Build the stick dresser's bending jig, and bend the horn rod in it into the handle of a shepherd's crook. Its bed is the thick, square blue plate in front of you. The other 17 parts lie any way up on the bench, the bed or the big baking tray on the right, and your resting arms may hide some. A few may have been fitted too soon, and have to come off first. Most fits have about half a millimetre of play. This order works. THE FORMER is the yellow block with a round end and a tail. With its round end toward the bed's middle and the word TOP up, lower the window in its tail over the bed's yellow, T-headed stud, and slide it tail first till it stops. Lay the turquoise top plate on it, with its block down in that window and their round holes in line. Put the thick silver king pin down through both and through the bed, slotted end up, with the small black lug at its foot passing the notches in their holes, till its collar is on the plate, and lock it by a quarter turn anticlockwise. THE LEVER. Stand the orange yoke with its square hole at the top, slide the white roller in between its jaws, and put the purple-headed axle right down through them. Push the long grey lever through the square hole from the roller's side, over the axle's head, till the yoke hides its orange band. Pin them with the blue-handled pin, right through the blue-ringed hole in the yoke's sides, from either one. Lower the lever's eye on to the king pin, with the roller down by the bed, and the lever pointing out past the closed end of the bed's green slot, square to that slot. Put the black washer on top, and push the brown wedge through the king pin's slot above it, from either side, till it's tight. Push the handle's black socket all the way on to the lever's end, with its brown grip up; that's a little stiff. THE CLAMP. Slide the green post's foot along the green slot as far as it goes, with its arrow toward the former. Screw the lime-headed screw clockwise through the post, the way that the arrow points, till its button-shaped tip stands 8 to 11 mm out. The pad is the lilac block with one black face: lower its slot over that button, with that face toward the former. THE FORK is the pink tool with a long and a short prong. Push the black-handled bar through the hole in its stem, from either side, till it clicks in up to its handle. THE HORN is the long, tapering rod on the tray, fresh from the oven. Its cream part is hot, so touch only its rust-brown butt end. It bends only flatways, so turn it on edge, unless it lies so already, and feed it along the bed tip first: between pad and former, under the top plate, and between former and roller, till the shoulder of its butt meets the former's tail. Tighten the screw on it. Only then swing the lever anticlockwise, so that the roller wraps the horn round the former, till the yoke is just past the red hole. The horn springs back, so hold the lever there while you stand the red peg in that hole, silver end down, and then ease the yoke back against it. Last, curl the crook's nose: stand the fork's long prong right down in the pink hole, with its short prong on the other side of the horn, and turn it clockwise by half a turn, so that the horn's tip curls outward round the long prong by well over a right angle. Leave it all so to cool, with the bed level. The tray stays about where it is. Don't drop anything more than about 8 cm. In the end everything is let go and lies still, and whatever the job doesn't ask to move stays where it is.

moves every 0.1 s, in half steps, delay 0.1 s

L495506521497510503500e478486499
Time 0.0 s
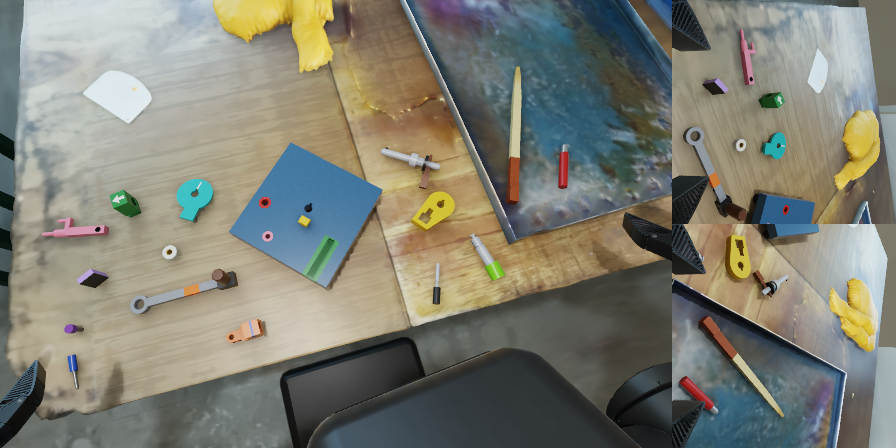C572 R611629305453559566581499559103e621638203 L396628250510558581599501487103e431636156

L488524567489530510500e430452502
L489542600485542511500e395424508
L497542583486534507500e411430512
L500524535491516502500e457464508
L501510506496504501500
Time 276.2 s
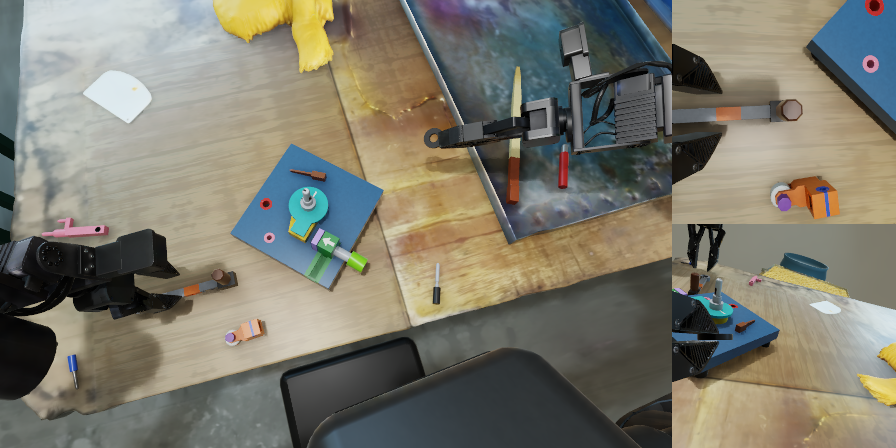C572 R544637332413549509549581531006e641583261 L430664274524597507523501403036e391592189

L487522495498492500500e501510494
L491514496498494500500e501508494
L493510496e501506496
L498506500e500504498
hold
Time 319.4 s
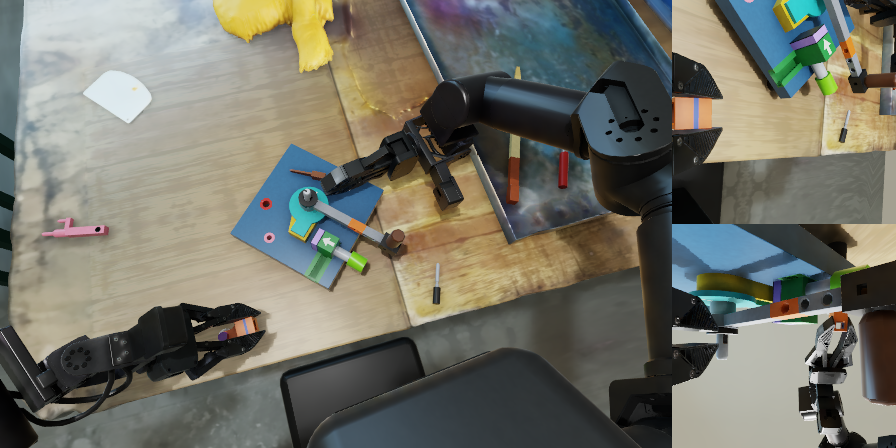C572 R495650315409499458502400498011e585597298 L469659258567571522533499405026e397551192

R505492505
R505492505e507508497
R505494505e509508498
R503490507
R503492505
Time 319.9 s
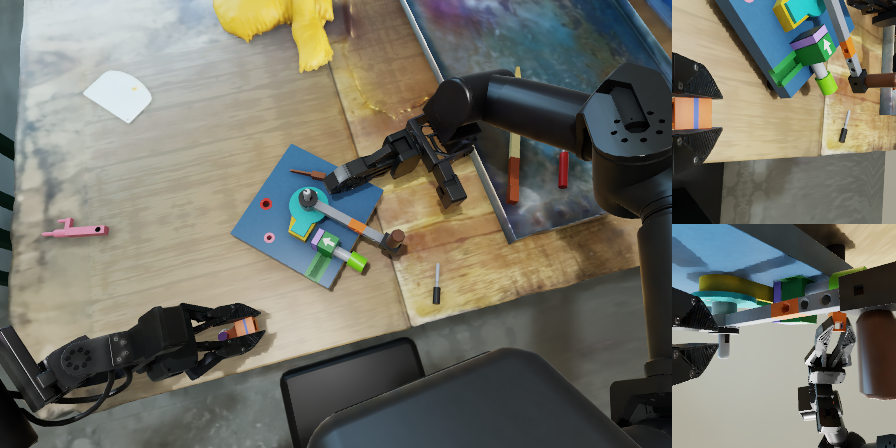C572 R496650316409500458502400498011e586597298 L469659258567571522533499405026e397551192

R505492505
R503492505
R503492505
R505492505
R505492505
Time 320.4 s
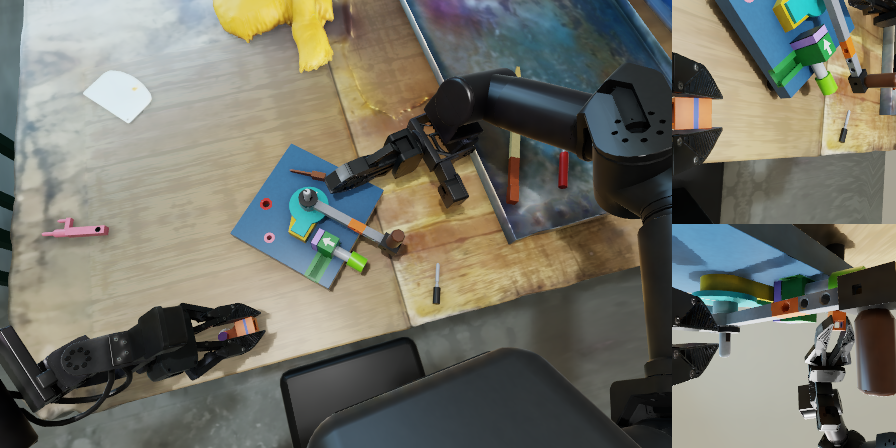C572 R497649316410499457502400498011e586597298 L469659258567571522533499405026e397551192

R505492505
R503492505
R503494505
R501494502
R501494502
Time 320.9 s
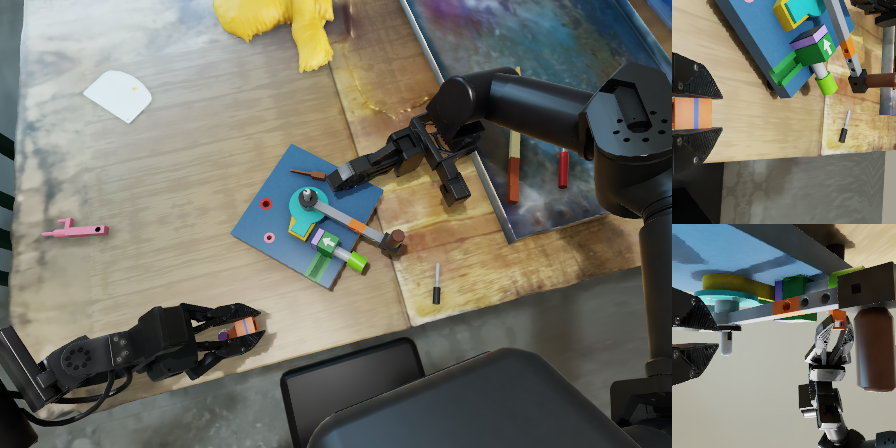C572 R498649316409499458502400498011e587597298 L469659258567571522533499405026e397551192

R500492502
R500492502
R500494502
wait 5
R501494494498500501500e502496500
R506480481488498499500e508484502
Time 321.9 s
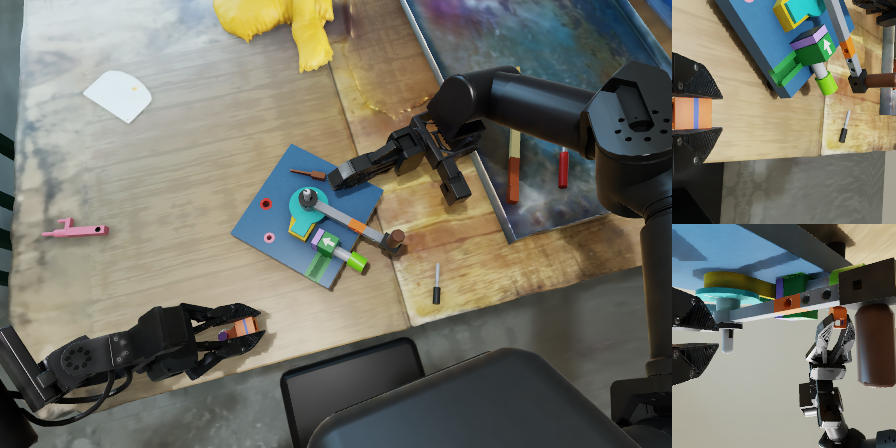C572 R497647316409498458503400499011e588595298 L469659258567571522533499405026e397551192

R516468465479496495500e514468503
R525452454469496493500e522452503
R535442449459498490500e529440501
R542436450453502489500e533434498
R549434458449508490500e537430492
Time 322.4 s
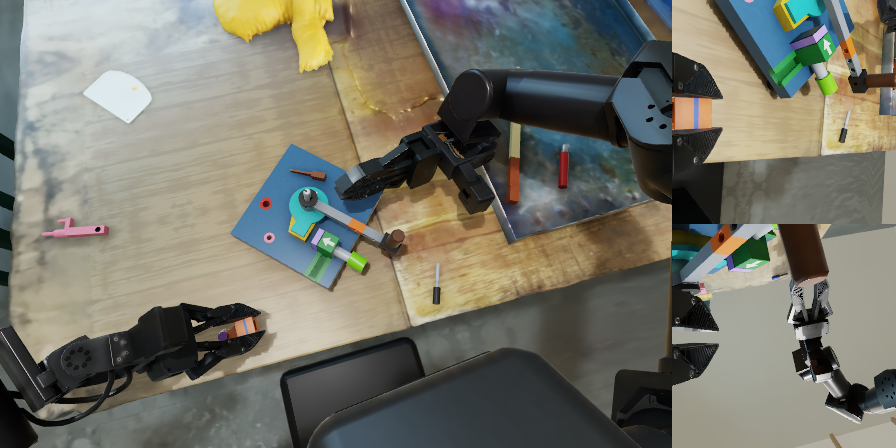C572 R503633306409488460499405531011e593585298 L469659258567571522533499405026e397551192

R550434471447512490500e538432488
R549438483448516492500e537438484
R542444495456518494500e535446483
R533458499466516496500e528460484
R520476501480510497500e517476490
